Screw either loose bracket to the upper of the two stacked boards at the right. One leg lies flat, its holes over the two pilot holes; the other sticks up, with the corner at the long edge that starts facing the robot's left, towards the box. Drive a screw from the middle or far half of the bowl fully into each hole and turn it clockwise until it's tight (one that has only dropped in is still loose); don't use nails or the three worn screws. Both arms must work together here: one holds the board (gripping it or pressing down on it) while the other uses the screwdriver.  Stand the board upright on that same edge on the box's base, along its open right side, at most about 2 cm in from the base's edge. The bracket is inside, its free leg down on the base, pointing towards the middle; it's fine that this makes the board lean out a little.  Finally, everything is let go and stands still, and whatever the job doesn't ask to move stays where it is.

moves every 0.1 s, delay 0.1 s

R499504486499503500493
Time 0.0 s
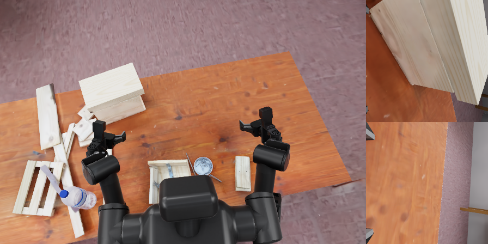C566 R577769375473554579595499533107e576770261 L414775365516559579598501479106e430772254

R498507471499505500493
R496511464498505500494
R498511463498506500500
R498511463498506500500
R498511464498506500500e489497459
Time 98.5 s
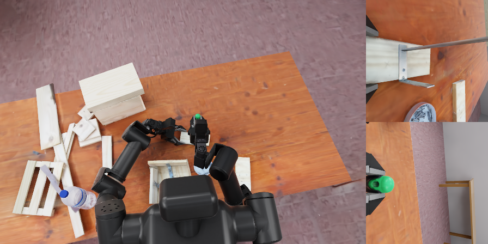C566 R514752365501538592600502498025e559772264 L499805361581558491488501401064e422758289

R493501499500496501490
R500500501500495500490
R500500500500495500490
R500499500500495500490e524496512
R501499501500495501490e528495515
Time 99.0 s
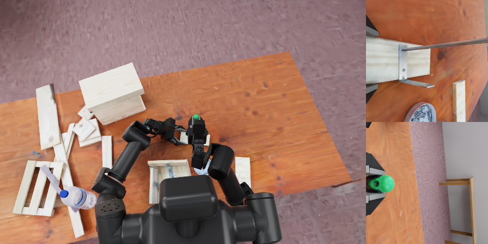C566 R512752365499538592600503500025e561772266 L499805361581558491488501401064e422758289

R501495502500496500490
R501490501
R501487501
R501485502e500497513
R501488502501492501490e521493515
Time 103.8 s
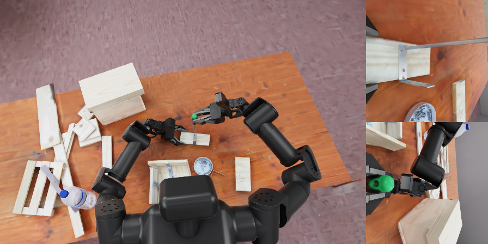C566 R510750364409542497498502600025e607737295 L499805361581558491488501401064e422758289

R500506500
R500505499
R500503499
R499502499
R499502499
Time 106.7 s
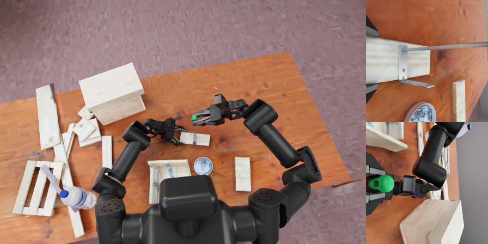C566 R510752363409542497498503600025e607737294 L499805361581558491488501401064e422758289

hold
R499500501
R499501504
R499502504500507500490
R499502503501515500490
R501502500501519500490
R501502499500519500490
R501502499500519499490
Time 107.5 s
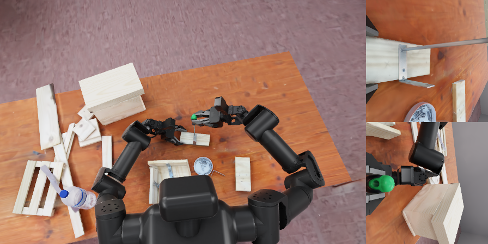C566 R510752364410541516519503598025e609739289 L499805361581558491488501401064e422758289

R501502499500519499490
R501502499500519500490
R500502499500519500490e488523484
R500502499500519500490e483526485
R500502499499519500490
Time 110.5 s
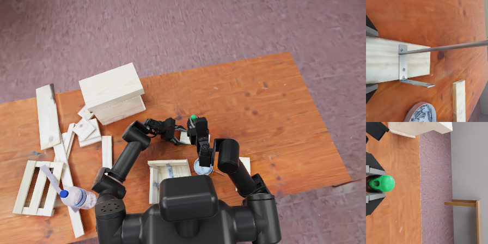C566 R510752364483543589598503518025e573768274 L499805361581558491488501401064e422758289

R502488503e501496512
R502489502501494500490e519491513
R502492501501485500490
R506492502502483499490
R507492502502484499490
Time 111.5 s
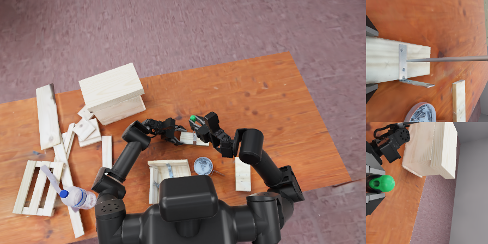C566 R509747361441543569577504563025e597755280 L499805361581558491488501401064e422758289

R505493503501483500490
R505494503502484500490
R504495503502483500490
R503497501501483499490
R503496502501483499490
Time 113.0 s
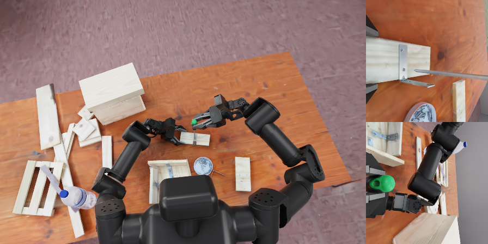C566 R510746356411543486487505599025e609735295 L499805361581558491488501401064e422758289

R499498503
R499498503
R500498503
R500498503
R500498502
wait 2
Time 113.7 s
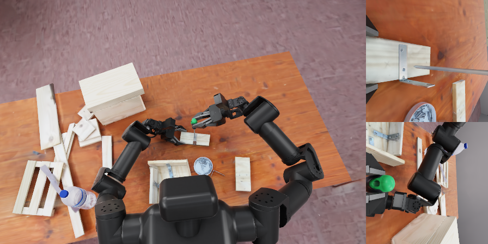C566 R510745356411543486486504599025e607734297 L499805361581558491488501401064e422758289

R500500499500492500490
R500501497500484500490
R499502498500482500490
R500502498499482500490
R500501500499489500490
R499500502
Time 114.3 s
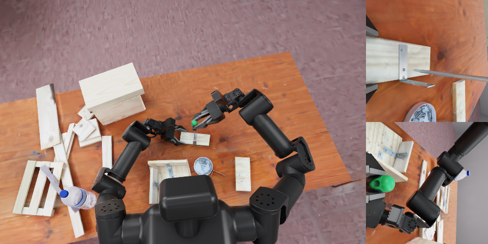C566 R510746355417542463461504592025e602734303 L499805361581558491488501401064e422758289

hold
hold
hold
R500504499
R501507498
R501509498
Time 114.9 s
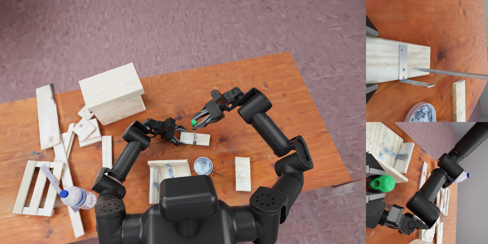C566 R510746355418542462459504591025e600734304 L499805361581558491488501401064e422758289

R501510498
R501507499
R501506499
R501506500
R501507500
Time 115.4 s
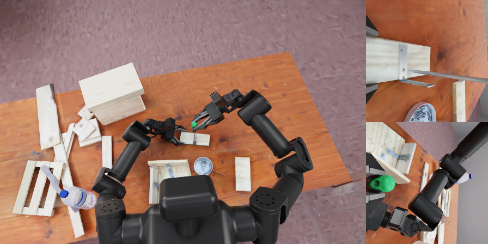C566 R510749354418542461459504591025e601735303 L499805361581558491488501401064e422758289

R501506500
R501504499
R500504499
R500504500
R500504500
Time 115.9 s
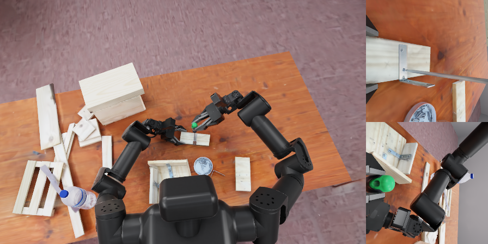C566 R510751354418542461459504591025e601736303 L499805361581558491488501401064e422758289

R500504500
R500503499
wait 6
R501501500
R501500501
R501500500
R500500499
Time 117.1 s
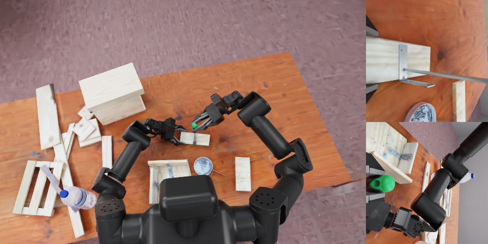C566 R510752354418542462459504591025e601736303 L499805361581558491488501401064e422758289

hold
R500499498
hold
hold
hold
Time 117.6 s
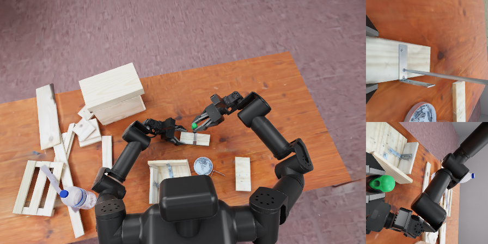C566 R510752354418543462459504591025e601736302 L499805361581558491488501401064e422758289

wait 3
R500501502
R499502503
R499502503501509500490
R498502503501517500490
R501502501501519500490
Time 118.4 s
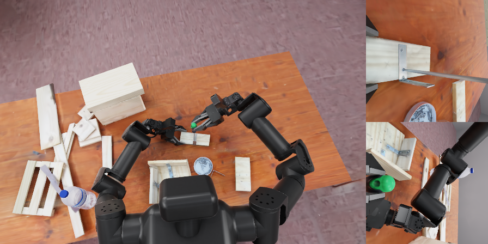C566 R509752355415542468467504594025e603736300 L499805361581558491488501401064e422758289

R501502500500519500490
R501502500500519499490
R501502500500519499490
R501502500500519499490
R501502499500519500490
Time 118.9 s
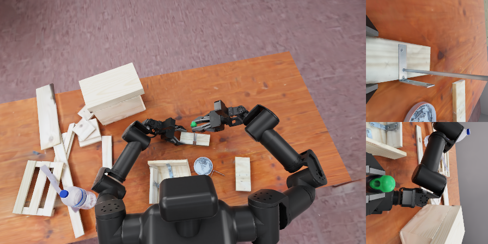C566 R509752356409542500502504600025e611737289 L499805361581558491488501401064e422758289

R501502499500519500490
R500502499500519499490
R500502499500519499490e497516481
R500502499500518500490e493520481
R500502499500519501490
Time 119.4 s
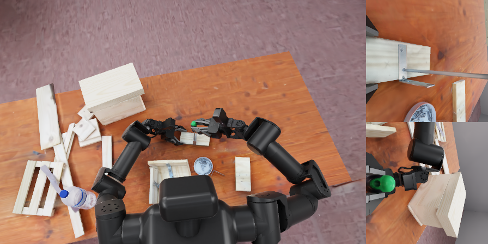C566 R510752356415542531536503593025e613741280 L499805361581558491488501401064e422758289

R500502499500519500490
R500502499499519500490
R500502499499519500490
R500502499499519500490
R499502499499518500490
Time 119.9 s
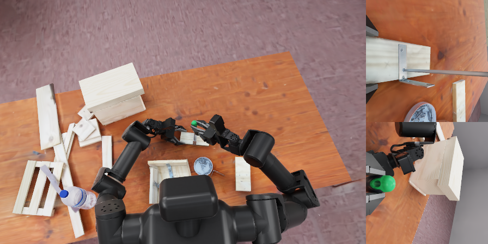C566 R510752357431542559566503575025e605752273 L499805361581558491488501401064e422758289

R499502499499518500490
R499502498500519501490e460528487
R498502498500519501490e458526486
R498502498499519501490
R497502499499518501490
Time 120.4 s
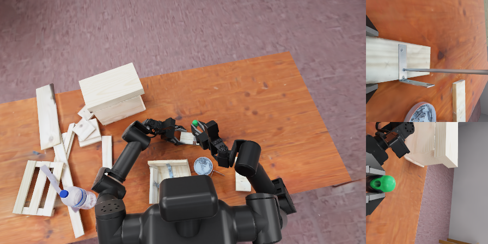C566 R511752357456541580588503547025e587765268 L499805361581558491488501401064e422758289

R497502498499518501490
R497502498499518500490e472508496
R496503498499518500490e477505499
R496503499499517500490
R496503499499518501490
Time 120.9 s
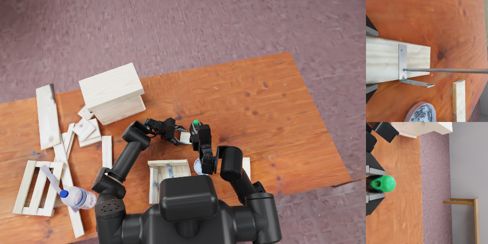C566 R512752357486541590599503514025e573770266 L499805361581558491488501401064e422758289

R496503499499503501490
R494503498499487500490
R503501501500484499490
R505499502500485499490e542488515
R506498503500485499490e542485515
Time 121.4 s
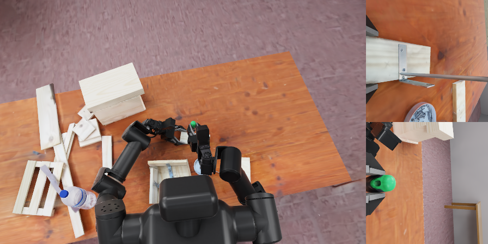C566 R509753356477542588597505523025e574770266 L499805361581558491488501401064e422758289

R506497504501484498490
R506495505501492499490
R506492505
R502489504
R502487504
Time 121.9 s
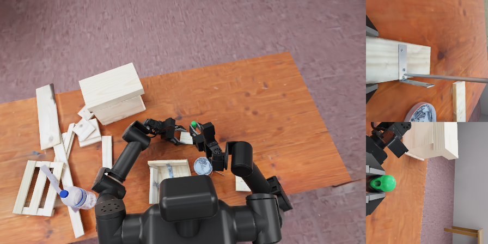C566 R510752356462543582592504540025e587765271 L499805361581558491488501401064e422758289

R502487508501494500490
R502487510501486500490
R507487515502485500490
R506489515502485500490
R506491515502486500490
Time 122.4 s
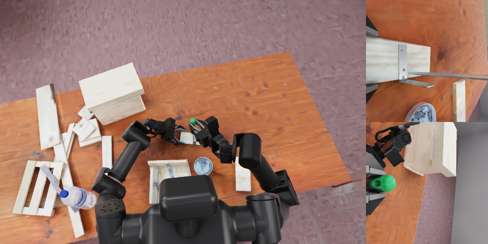C566 R509747357445543571581506559025e593759277 L499805361581558491488501401064e422758289

R506492514502485500490
R505495513501486500490
R505497513501488500490
R502498510501491500490
R502499510501492500490
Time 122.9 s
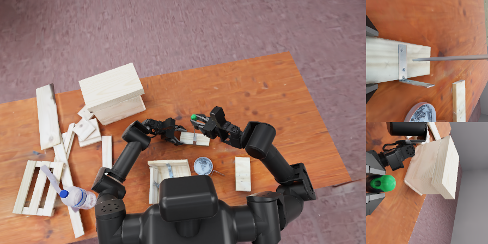C566 R510746362428543554562506578025e605749282 L499805361581558491488501401064e422758289

R501499509501490501490
R502500510502490500490
R502500508501494500490
R501498505
R500497504
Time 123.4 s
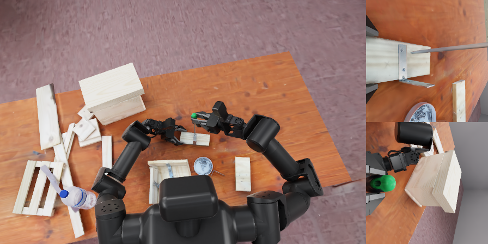C566 R510747364420543542549506587025e609744284 L499805361581558491488501401064e422758289

R500496503
R500496503
R500496503
R500497503
R500498502
hold
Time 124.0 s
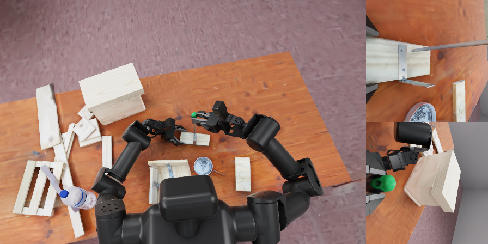C566 R510747364420542543549506587025e609744285 L499805361581558491488501401064e422758289

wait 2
R500504500
R500508500
R500509499
R500509499
R500508499
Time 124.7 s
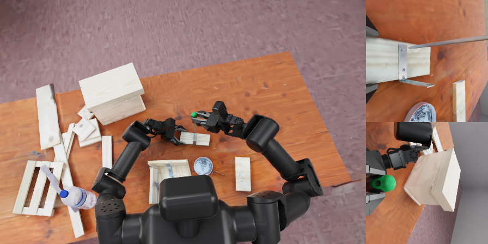C566 R510748365420541544550505587025e609744284 L499805361581558491488501401064e422758289

R500509498
R500507498
R500505499
R500505499
R500505499
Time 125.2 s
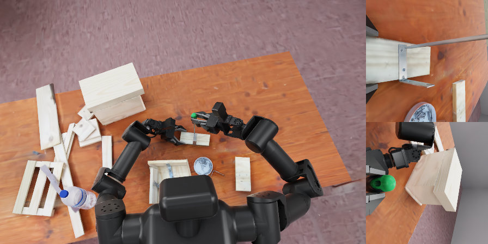C566 R510750365420542544550505587025e609744283 L499805361581558491488501401064e422758289

R500505498
R501505498
R501505498
R500504499
R500503499
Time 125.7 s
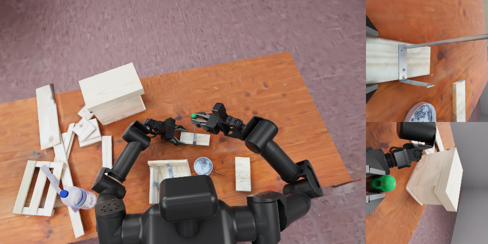C566 R510752365420542544550505587025e609745282 L499805361581558491488501401064e422758289

R500502499
hold
hold
hold
hold
hold
R500502499
R500502499
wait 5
R501501499
R501500498
hold
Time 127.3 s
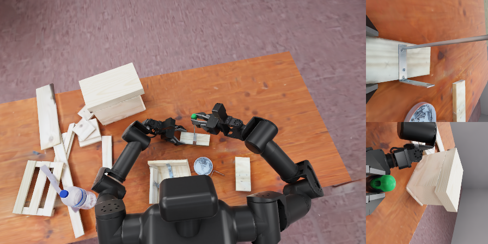C566 R510752365420541543550505587025e609745282 L499805361581558491488501401064e422758289

R501501499
R501501499
R501500498
hold
R500500499
R500500498
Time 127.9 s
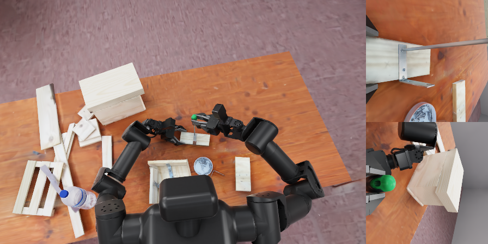C566 R510752364420542543550505587025e609744282 L499805361581558491488501401064e422758289

hold
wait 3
R500500501
R500501503
R500501503500508500490
R499501503501517500490
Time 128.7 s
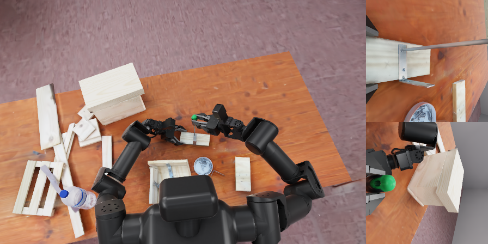C566 R511752364421542545552505586025e609746281 L499805361581558491488501401064e422758289

R500501500501520500490
R500501499500519500490
R500501499499519500490
R499501499499519500490
R499501499500519500490
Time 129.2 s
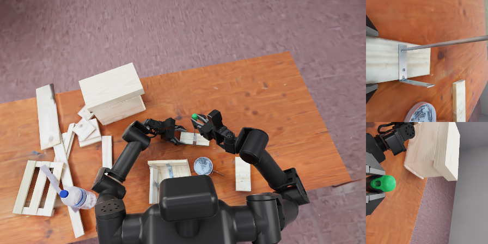C566 R511752365442542570578504562025e598756277 L499805361581558491488501401064e422758289

R498501499500519501490e458526487
R498502499500519501490e456524487
R498502499499519501490
R497502499499518501490
R496502499499518501490
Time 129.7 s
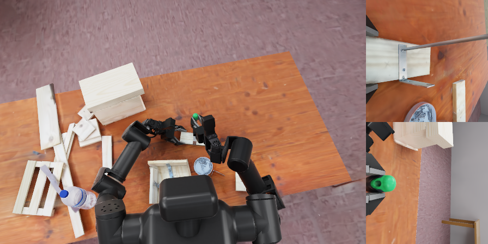C566 R512752365470541586595504531025e578767272 L499805361581558491488501401064e422758289

R496502498499519501490
R496502498499519501490e477504499
R496503499499518501490e481502502
R495503500499518500490
R496503500499519500490
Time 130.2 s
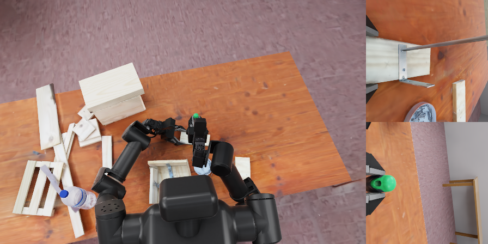C566 R512752365501541591600505496025e564771270 L499805361581558491488501401064e422758289

R495503500499518500490
R495503500499508500490
R495503500499498500490
R498502501500495500490
R500502501500495500490
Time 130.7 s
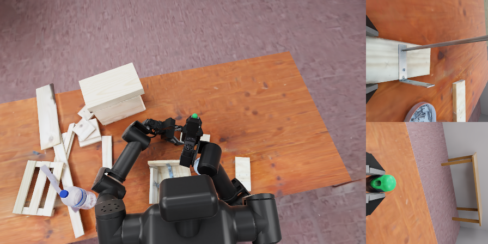C566 R511752365516541590598505480025e554771270 L499805361581558491488501401064e422758289

R501501501499495500490
R502500501499496500490
R502497501e508499506
R502494501e504498508
R501491502
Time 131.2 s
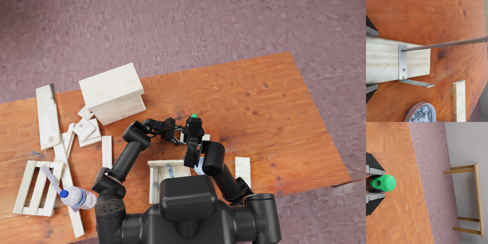C566 R511752364509543590599505487025e558771271 L499805361581558491488501401064e422758289

R501488502
R502489503501493501490
R503492503501484501490
R508493505502483501490
R508493505502483501490
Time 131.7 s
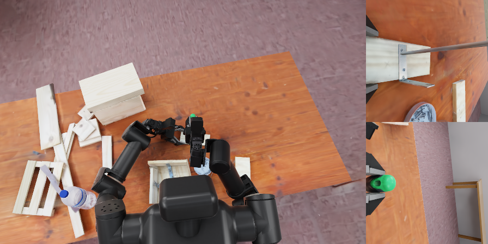C566 R509750364494544590600505505025e563770274 L499805361581558491488501401064e422758289

R507493504502482500490e545487515
R507492505502483500490e546484516
R507491506502483500490
R506492506501482500490
R507493506501483500490
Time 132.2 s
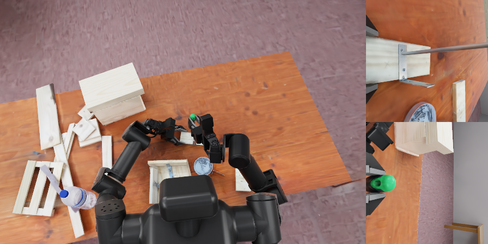C566 R509750363461544581591506540025e584763278 L499805361581558491488501401064e422758289

R507493506502483500490
R505493506502482500490
R505492507502483500490
R505492507502483500490
R504492506502482500490
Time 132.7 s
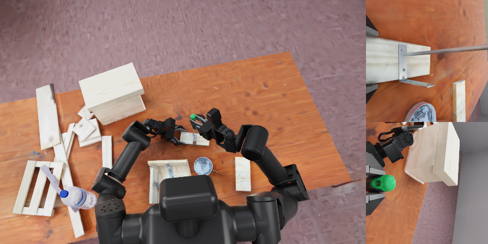C566 R509749363435544562571507570025e601753281 L499805361581558491488501401064e422758289

R503494506502482500490
R503494506502482500490
R502494505501481500490
R502494505502481500490
R501494506502481500490e502487515
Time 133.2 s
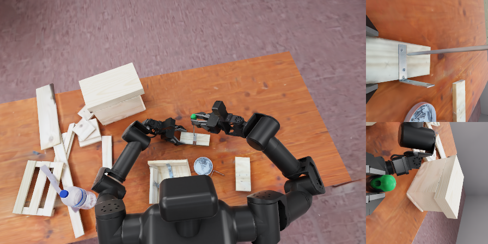C566 R510748363417544535542507591025e610741286 L499805361581558491488501401064e422758289

R501494505501481500490e497490516
R500493505502481501490
R500493505502481501490
R499495505501490501490
R499494506
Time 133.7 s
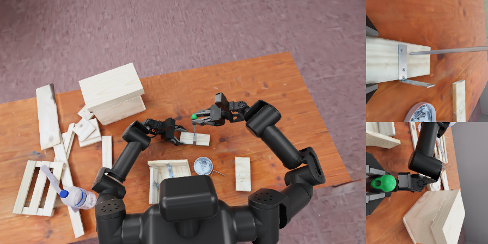C566 R510748363410544505509508599025e609736293 L499805361581558491488501401064e422758289

R499495503
R499495503
R499495503
R499495502
R499497502
R499498501
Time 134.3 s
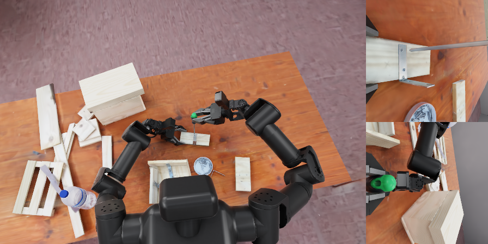C566 R510747364410543505509507599025e609735294 L499805361581558491488501401064e422758289

R500498501
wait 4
R499498488506494496490
R498497477511489492490
R497498470512486491490
R498500469512486491490
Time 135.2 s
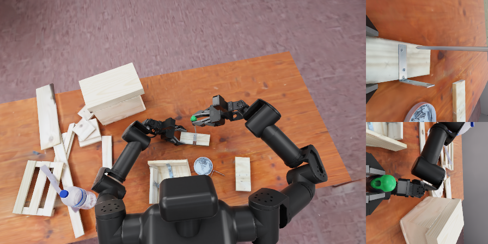C566 R510746359413549501499496600025e611733294 L499805361581558491488501401064e422758289

R500502469512487491490
R501503468512487490490
R502506467512487490490
R502507467512486491490
R504510467511486491490
